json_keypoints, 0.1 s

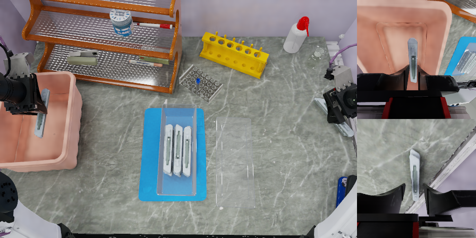R 413 -476 31, 30 17 -94, 50 -87 0, 53. L 363 413 151, 37 -12 -92, 5 -99 15, 23. Camera 14 -5 845, 42 3 -91, 2 -100 -3
{"right": {"points": [377.4, -496.8, 143.8, 394.5, -444.7, 30.9, 431.1, -508.2, 31.0]}, "left": {"points": [318.8, 427.6, 261.4, 364.0, 392.1, 153.9, 361.8, 434.8, 147.5]}}

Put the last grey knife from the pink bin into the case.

{"right": {"points": [377.3, -496.8, 143.7, 394.3, -444.3, 30.9, 431.2, -508.5, 30.9]}, "left": {"points": [299.8, 403.3, 336.7, 342.4, 377.2, 227.1, 341.6, 397.0, 223.9]}}
